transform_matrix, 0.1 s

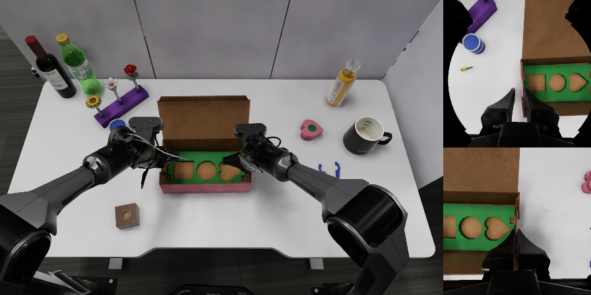R 347 -83 71, 32 1 -95, 4 -100 0, 3. L 334 167 109, 33 -2 -94, -2 -100 1, 19. Camera -7 -13 853, 45 1 -89, 2 -100 0
right matrix: 0.947 0.039 0.320 0.347 0.037 -0.999 0.012 -0.083 0.320 0.000 -0.947 0.071; gripper: 0.003
left matrix: 0.944 -0.017 0.328 0.334 -0.011 -1.000 -0.020 0.167 0.328 0.015 -0.944 0.109; gripper: 0.019

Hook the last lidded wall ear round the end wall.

right matrix: 0.964 0.032 0.265 0.337 0.037 -0.999 -0.017 -0.092 0.265 0.026 -0.964 0.053; gripper: 0.000
left matrix: 0.953 0.037 0.302 0.333 0.035 -0.999 0.014 0.166 0.302 -0.002 -0.953 0.075; gripper: 0.020
